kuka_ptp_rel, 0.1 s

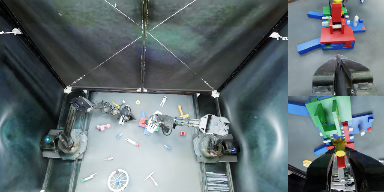R joints -19 13 20 -6 41 -166, 153 -56 71, 15 23 -96, -88 47 -2, 16. L joints 47 34 32 72 -60 -23, 190 43 15, -25 -89 -37, -96 28 -1, 0. Camera -202 5 1269, 43 -2 -90, 2 -100 3

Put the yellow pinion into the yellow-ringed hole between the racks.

R: PTP_REL {A1 -0.09, A2 0.08, A3 -0.14, A4 0.03, A5 0.06, A6 -0.09}
R: GRIP(0.0)
